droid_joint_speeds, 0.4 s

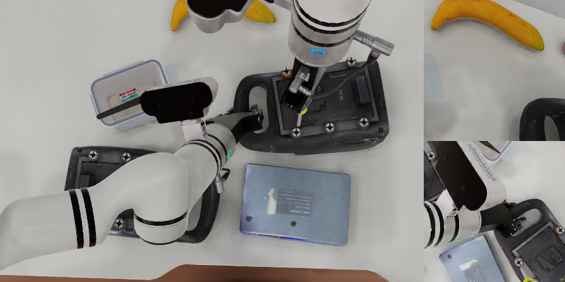R joints 85 95 -115 -66 -106 -106 179, 352 -59 255, 1 -1 -100, 87 -49 2, 19. L joints -43 -111 153 77 -3 -49 255, 398 14 43, 58 -26 -77, 2 -94 34, 34. Camera 139 9 800, 27 7 -96, 2 -100 -7

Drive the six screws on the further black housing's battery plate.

[0.05, 0.02, -0.04, 0.20, -0.04, 0.10, -0.29, 1.00, 0.00, 0.00, 0.00, 0.00, 0.00, 0.00, 0.00, 1.00]
